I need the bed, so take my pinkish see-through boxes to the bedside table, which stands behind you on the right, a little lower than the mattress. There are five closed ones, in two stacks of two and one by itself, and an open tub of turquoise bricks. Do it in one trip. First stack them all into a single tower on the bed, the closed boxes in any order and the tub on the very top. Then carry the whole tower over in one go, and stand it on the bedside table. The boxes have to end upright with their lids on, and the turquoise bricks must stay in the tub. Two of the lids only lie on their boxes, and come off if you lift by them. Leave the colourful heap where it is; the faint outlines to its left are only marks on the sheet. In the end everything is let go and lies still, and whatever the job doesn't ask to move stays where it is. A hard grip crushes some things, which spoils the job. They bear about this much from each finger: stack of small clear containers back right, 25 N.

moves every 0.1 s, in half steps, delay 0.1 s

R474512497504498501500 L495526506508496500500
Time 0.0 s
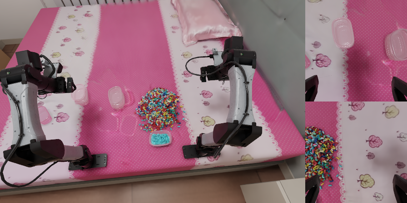C558 R574640372497586550600502503098 L390640357498589545600502501098

R451522496509498502500 L488552510515494502500
R428530490513498500500 L486572515523492502500
R424522491519502501500 L481564526535490504500
R430518495521506502500 L476556540541488505500
R456510505520512503500 L481528543537490504500
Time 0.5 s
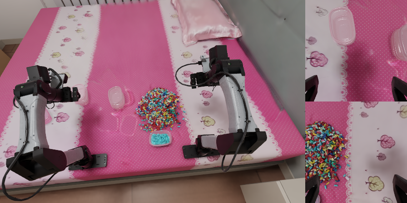C558 R561647370493585552599502511098 L389656355496588547600503504098

R457510508520512503500 L480524545538490503500
R450514508520512503500 L480528545541490505500
R432522501522508504500 L480548537541490505500
R451512502520510505500 L483530534534492503500
R454508505520514505500 L480518539535492504500
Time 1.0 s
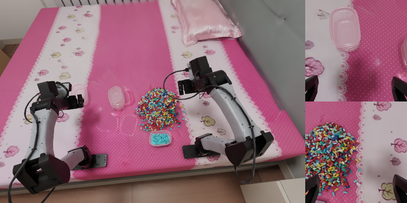C558 R547654368491582557599502514098 L387671357491581558599504510098

R448508509523514506500 L479514542537492506500
R435518504522512504500 L482528537537492504500
R452512506520512505500 L484516530532492503500
R455508509521514506500 L484506532533492505500
R447512511523514506500 L483502534533492505500
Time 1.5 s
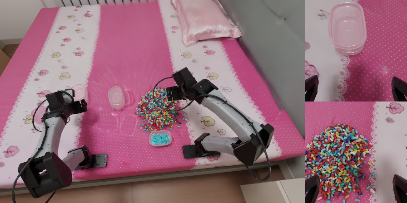C558 R534659366489577563599502515098 L385683360488573567599504514098

R433522505522512504500 L482512530533492505500
R446518507518510505500 L484506525526492505500
R449516511518514505500 L483504526526492505500
R445514510521512506500 L483500526524492505500
R429522506523510506500 L484508523524492505500
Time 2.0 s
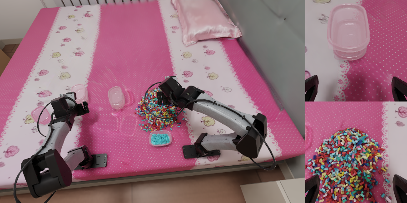C558 R522665365488571569599502515098 L384689362485566574599504517098

R445520506518510505500 L485504521520494505500
R448516509521512506500 L485496521520494505500
R442514509521512508500 L485492521520494505500
R428522504523508506500 L486496517520494505500
R443520504518508505500 L487498514516494504500
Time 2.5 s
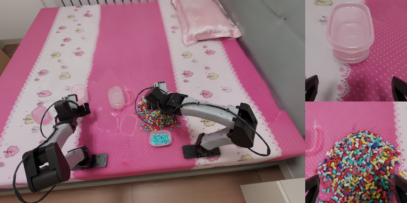C558 R508671363487565575599502516098 L383694364483561578598504519098

R445518506520510505500 L489492512515494502500
R442514507521510506500 L487484514515494502500
R428520502523508506500 L491488511513496502500
R443512504519508507500 L492492507511496501500
R437502506522508510500 L491492505509496502500
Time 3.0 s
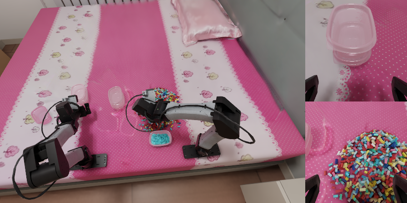C558 R495680361487561579599499517098 L382696365481557580598504520098

R429494508523508514500 L491490505507496502500
R414502504525506514500 L491490505506496500500
R433500505520506511500 L493492504506496500500
R433502505522506510500 L493490504506496500500
R429498506522506510500 L495492504504496501500
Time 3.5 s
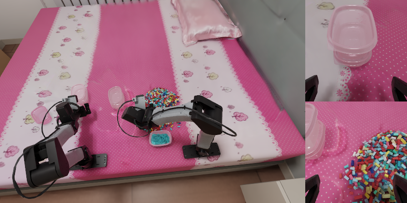C558 R482686360485554583598500518098 L382695365481556581598504520098

R415506502524506512500 L496496501
R434504501519506509500
R435506500519506509500
R432504501521506508500
R421508500522506510500
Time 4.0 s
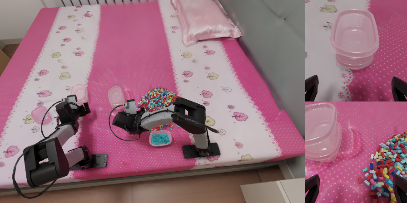C558 R469691359483547587598501519098 L381694365479554581597504522098

R435510498519504507500
R448506499518504505500
R454500501518506505500
R454498501516504506500
R460500499515504502500
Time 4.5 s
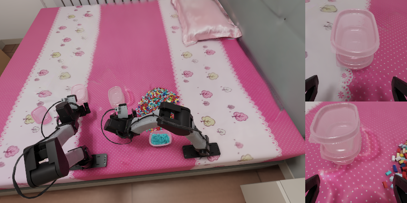C558 R456696357481540590598503519098 L381694365479554581597504522098

R470500498513504500500
R475498501513504500500
R479498500512504499500
R481500499512504499500
R481500499510504499500
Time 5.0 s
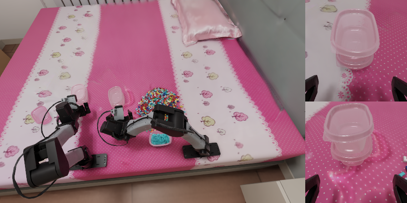C558 R451698357480536591598504519098 L381694365479554581597504522098

R481500499510504497500
R485498500510504497500
R492496500510504497500
R498498499507502496500
R499498498507502496500
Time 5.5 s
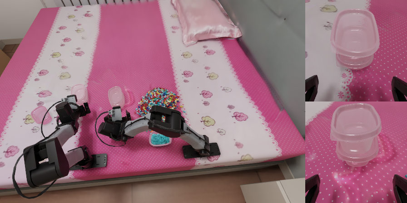C558 R448698357480534592598505519098 L381694365479554581597504522098

R499498498507502496500
R499498498505504496500
R500500500505504496500
hold
R504500501
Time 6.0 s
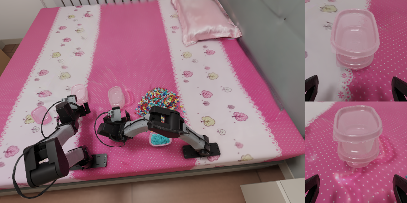C558 R448698356481532593598503519098 L381694365479554581597504522098

hold
hold
hold
hold
hold
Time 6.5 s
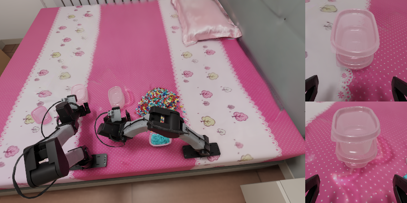C558 R448698357482531593598502518098 L381694365479554581597504522098

R497506520 L498508515504500501500
R497512540499498502500 L494516531511500503500
R492518559 L487522550518500505500
R491522569499496502500 L483512563527498507500
R488524566499494502500 L480490575536498510500
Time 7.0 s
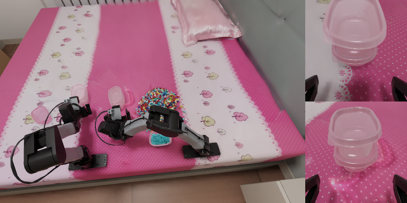C558 R448699361483531594598501517098 L380703367480557579597504522098

R482520553497492503500 L477476580543498512500
R476514545497492505500 L478468581546498514500
R474510541498492507500 L476462582546498514500
R478504531498492507500 L481448570543498510500
R484504530497494505500 L481446564541498511500
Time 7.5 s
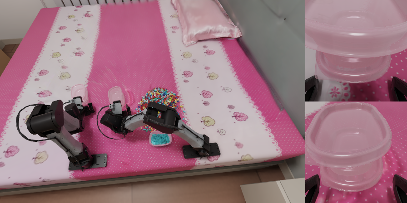C558 R447703371483531594598500517098 L378711377478549584597505523098

R483504528497494505500 L485454554536500508500
R483504526497494505500 L487472548529500508500
R486506525499494504500 L489478541524500505500
R488508524499494504500 L492472531520500505500
R486506525499494504500 L495468524518500503500
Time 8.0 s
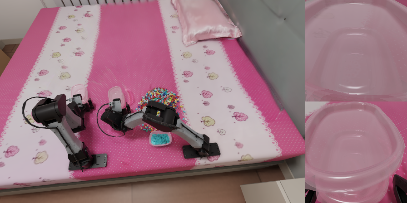C558 R446704375483531593598500518098 L375710384476538590597505524098

R484504525498494507500 L497470518515500502500
R484502525498496507500 L498478515511500503500
R486502525498496507500 L500480513511500501500
R489502518497496505500 L500484513509500502500
R491504513497494505500 L499488511506500500500
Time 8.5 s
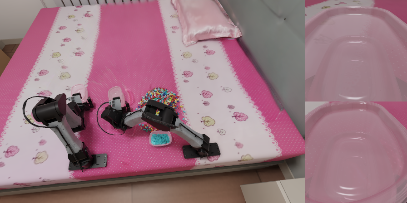C558 R445705378483531593598501518098 L375708386476533591597505524098

R492502509499494504495 L500494506504500501495
R492502509499494504495 L501498502502500499495
R494502508499496504494 L500502500500500500494
R496504507497496503495 L500502500500500500494
R498506507 L500502500500500500494
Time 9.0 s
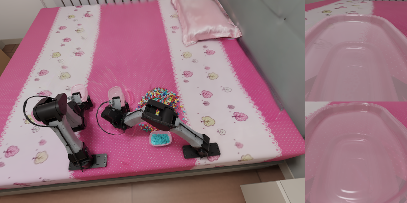C558 R444705378481531593598502519092 L375707387476530592597505524091

R497504505 L500502500498500501494
R499504502 L500500500498500501494
R500504500
R499506498
R499506498
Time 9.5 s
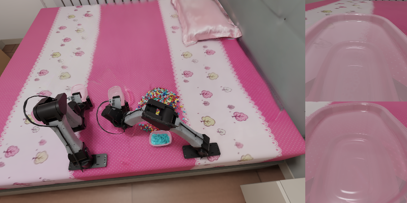C558 R444705379480531593598503520091 L375707387475531592597505524085

R499504498
R499504498500500500495 L500500500500500500495
R499504498500500500495 L500500500500500500507
R499504498500500500495
R499504498500500500507
R499504498
R499504498
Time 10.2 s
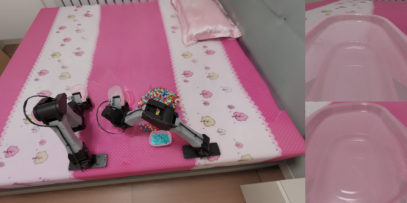C558 R444705379480531593598503520090 L375707387475531592597505524084

R499504498
R499504498
R502504499
R502504499
R502504499
R502504499
R502504499
R502504499
R502504499
hold
R502504499
R502504499
R501504498
R502504499
hold
hold
hold
R502504499
R502504499
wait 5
R502478499 L506478498
R504452501499498498500 L512456497
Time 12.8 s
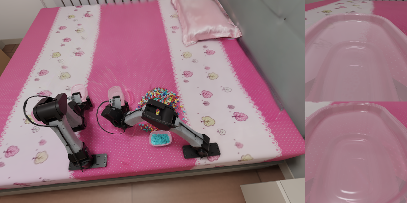C558 R444705380480531593598503520090 L375707387475531592597505524084

R517426510499494498500 L536452494500496500500
R528402517498488499500 L555462490500492500500
R537378527500486500500 L569488486497488497500
R541364542504482505500 L569508480494484495500
R542352550506480513500 L561506480497478497500
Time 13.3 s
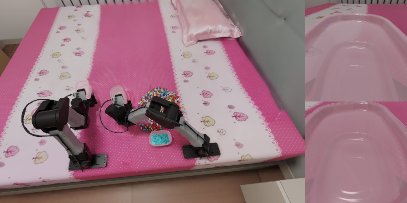C558 R450703381477538590597497526090 L387699387477530593597506523084

R521362538509484518500 L530500483501480498500
R516354539513480523500 L529496485503478497500
R509356537515478523500 L535494484503476497500
R514354535514476521500 L560494483503478497500
R501356533517484524500 L540490488505482496500
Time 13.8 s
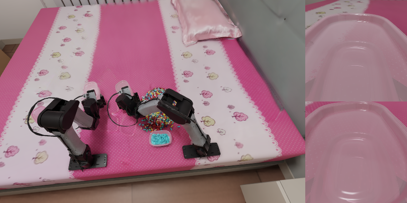C558 R459697388469545584593495537090 L401701385472533590596507528084

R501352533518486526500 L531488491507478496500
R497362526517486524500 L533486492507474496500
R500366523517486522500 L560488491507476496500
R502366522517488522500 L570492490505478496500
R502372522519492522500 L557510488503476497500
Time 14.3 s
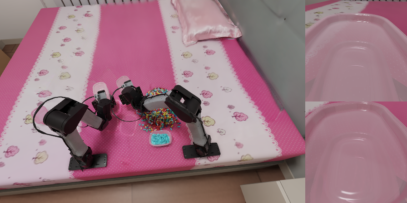C558 R462691393461545580589498545090 L417699383468531590595506532084

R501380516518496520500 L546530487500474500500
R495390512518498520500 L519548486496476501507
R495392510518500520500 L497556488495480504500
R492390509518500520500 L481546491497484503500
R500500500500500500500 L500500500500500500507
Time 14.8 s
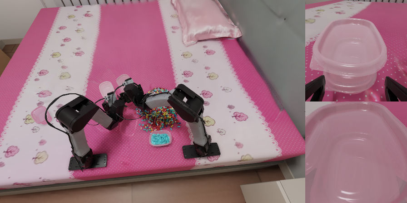C558 R463689394457545578587499548090 L427703381462531587592505539080

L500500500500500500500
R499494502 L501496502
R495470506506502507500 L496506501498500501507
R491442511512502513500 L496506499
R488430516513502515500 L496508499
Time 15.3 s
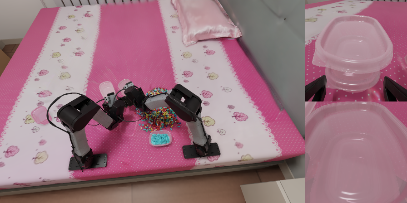C558 R464697392460553575587495550090 L427704381461531587592505540076

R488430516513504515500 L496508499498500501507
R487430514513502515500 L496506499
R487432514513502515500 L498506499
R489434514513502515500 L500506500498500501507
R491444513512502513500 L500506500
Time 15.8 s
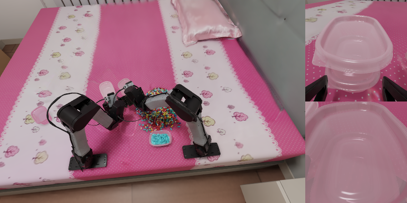C558 R464695392458551576587497550090 L427704381461531587592505540072

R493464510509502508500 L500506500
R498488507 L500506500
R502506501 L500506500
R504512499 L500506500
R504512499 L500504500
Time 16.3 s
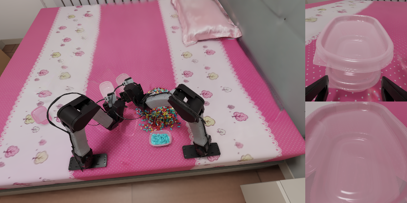C558 R462688394456544579587500549090 L427704381461531587592506539070

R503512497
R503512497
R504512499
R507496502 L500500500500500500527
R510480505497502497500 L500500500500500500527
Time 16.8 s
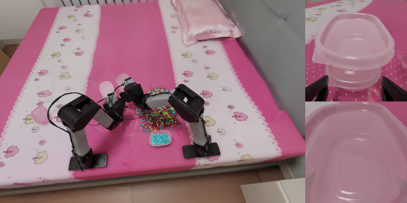C558 R462688394456544579587499549090 L427704381461531587592506539076

R512454511500502500500 L500500500500500500515
R509426518503502503500
R504402528510502512500
R500394535513502517500
R498420528510500514500
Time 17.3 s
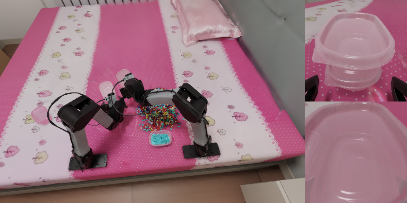C558 R464679397458541581588499547090 L427705381461531586592507539097

R491454511506498507500 L509498489
R480476495 L516498477
R474486489 L519496465
R472490489 L519492457
R474496489 L516480441500494500500
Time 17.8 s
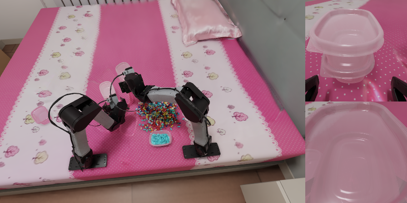C558 R464671401457536583589501546090 L430706379463533587593507537097

R476506490 L516470427499492498500
R483514492 L506474442500492500500
R483518492 L492470436496496501500
R481520493496500495500 L479470429491502505500
R479522494494500495500 L478468431493504504500
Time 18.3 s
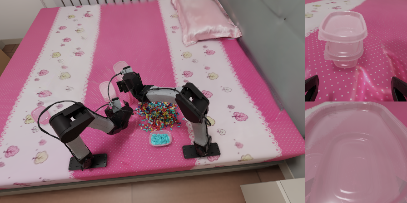C558 R462668400456534583589502546090 L436701369467535588594503534097

R468524491494500495500 L461460453495518506500
R461530488494500495500 L434468473495528510500
R446532485496500493500 L419466486495542512500
R438532481494502493500 L436450502500554506500
R434530480494502493500 L459442510502566506500
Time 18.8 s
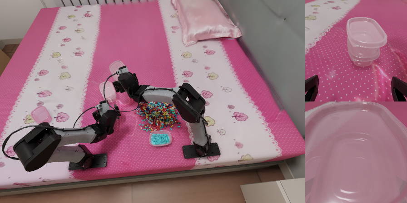C558 R455667399456533583589500546090 L423693361476537590597503524097

R436530481494504493500 L471448506501574510500
R439534482493504492500 L477464500496580516500
R439538484493506492500 L486482494489586518500
R446542485493506490500 L495484491487590514500
R452544485492506488500 L504468493492594509500
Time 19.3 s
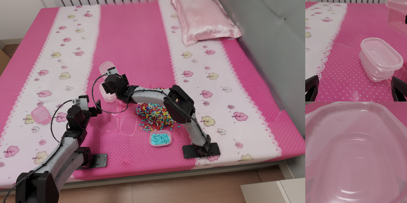C558 R442666396457533584589499546090 L403682364499535594600503500097

R463546486492504486500 L506448492501596504500
R469548488490504486500 L505442490505596503500
R472550491489504484500 L507440488509590502500
R474552491489504484500 L510446483511580501500
R476554490489502484500 L514452477513568500500
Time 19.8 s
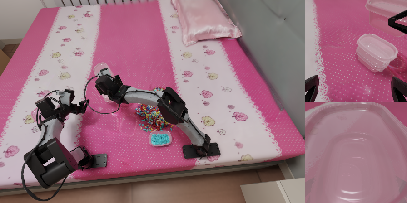C558 R434666395459535584589496545090 L391675368535543583592502460097

R486554487490502486500 L524468474510550497500
R488552489490502488500 L522476475509540495500
R489548491491502490500 L518476476507534496500
R485544492493502490500 L506472484507530496500
R487544491493500492500 L504472486507526496500
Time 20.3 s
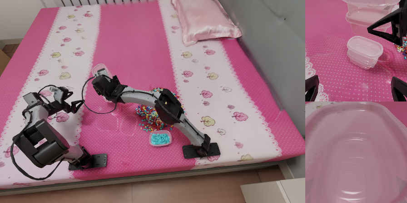C558 R432667395462539584589493544090 L389671367555542573579504439097

R486546489493500492500 L510474483507522494500
R488546489493500490500 L510476483506520492500
R486544489493500490500 L508474485506518492500
R486544489493500492500 L505472488506516492500
R491544490493502492500 L511474488506512492500
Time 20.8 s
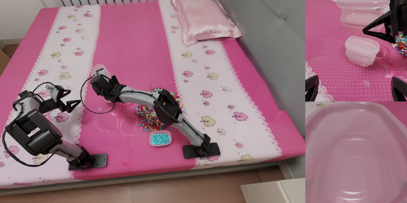C558 R430668395462540583589492545090 L386669368562542566571506430097

R493544490494502493500 L513476488505508490500
R493542492494502493500 L516478489505506490500
R493542492494502493500 L513480494505504490500
R493542492494500493500 L510480497505502490500
R495538491494500495500 L510480497505500490500
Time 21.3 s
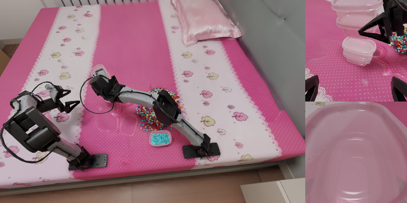C558 R430669395463541583589491544090 L387668367564542564568506427097

R498526492 L508482498506500492500
R499512496 L506486498505500494500
R502506499 L504490499
R502506501 L502494499
R502506501
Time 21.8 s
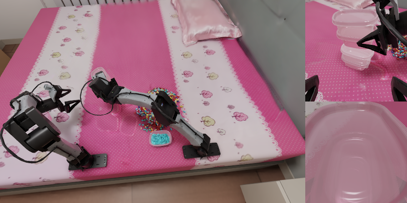C558 R429673394464544582589491544090 L388666366566538565568504427097

R502506501
R501504502
R501502502
hold
hold
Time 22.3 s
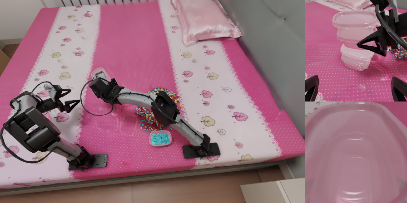C558 R429673393464544582589490544090 L388666366566538565568504427097

R500506500499502498500
R499512498498504499500
R499516496497504497500
R498516494497506497500
R496502495
R496488495
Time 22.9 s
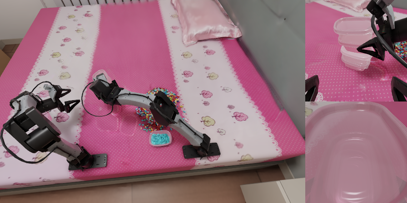C558 R430677393466546582590489543090 L388666366566538565568505427097

R496490495
R499490496
R499490496
R497490497
R497490497
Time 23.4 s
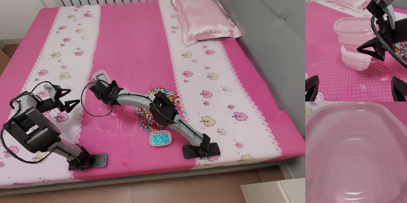C558 R429677393467546582590489542090 L388666366566538565568505427097

R498492499
R500494500
R501496502
R501496502
R501496502
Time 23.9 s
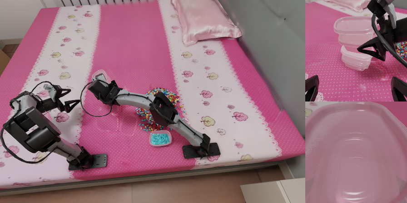C558 R429676393467546582590489542090 L388666366566538565568505427097

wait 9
R498498501501498504500
R496498501502498506500
R495500504
R492500502
R490496503
R488498503
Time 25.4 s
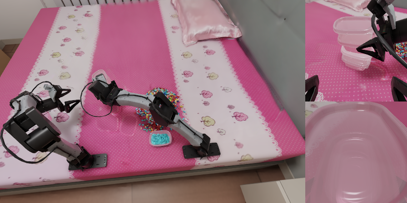C558 R429677393466545583590490542090 L388666366566538565568505427097

R488502503502498506500
R492512502504498507500
R498522501505498511500
R504526499505498511500
R504506499507498517500
